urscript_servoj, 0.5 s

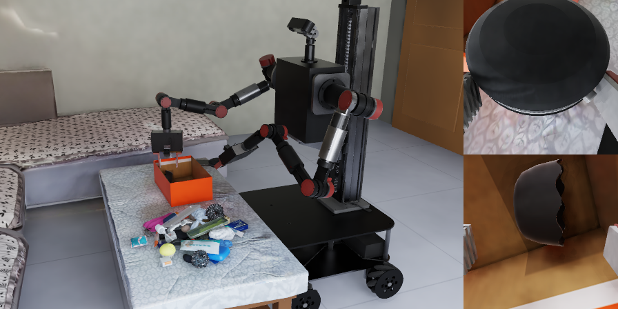R joints 158 -91 -89 -37 -1 105 -71, 543 -282 97, 1 1 -100, 95 -31 0, 70. L joints -109 -88 162 -118 -5 72 -18, 365 -27 169, 35 -67 -65, -88 -47 0, 62. Camera 943 1677 869, -32 -88 -34, -94 34 0
servoj([2.7640, -1.5962, -1.5514, -0.6471, -0.0208, 1.8359, -1.2418]) # right
rq_move(1) # right
servoj([-1.8955, -1.5309, 2.8345, -2.0508, -0.0944, 1.2625, -0.3218]) # left
rq_move(27) # left

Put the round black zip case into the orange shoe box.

servoj([2.7552, -1.7225, -1.6465, -0.8952, 0.2503, 2.0968, -1.4042]) # right
rq_move(2) # right
servoj([-1.8973, -1.5304, 2.8345, -2.0479, -0.1020, 1.2660, -0.3191]) # left
rq_move(53) # left
